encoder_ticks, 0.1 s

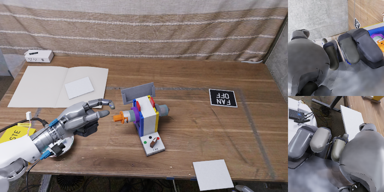R joints -94 -11 44 -119 23 -72 47, 266 -344 43, 68 73 -6, 8 1 100, 36, tips -15 -144 236, -12 -184 235, 4 -138 136, 28 -137 128, 36 -151 114. L joints 85 40 -12 -134 -47 17 -22, 394 88 344, -16 -98 15, 84 -21 -49, 35, tips -57 146 222, -54 189 223, -24 140 124, -1 144 121, 16 150 113. Camera 27 -1 824, 66 -2 -75, -1 -100 1
975,1923,2553,693,2315,1234,2584,36,-15,-144,236,-12,-184,235,4,-138,136,28,-137,128,36,-151,114,3019,2505,1907,522,1510,2241,1792,35,-57,146,222,-54,189,223,-24,140,124,-1,144,121,16,150,113

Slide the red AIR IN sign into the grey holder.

978,1920,2529,724,2361,1256,2532,38,-15,-144,236,-12,-183,235,4,-138,136,28,-137,128,36,-151,114,3020,2505,1908,521,1512,2240,1792,34,-57,145,222,-54,189,223,-24,140,124,-1,144,121,16,150,113
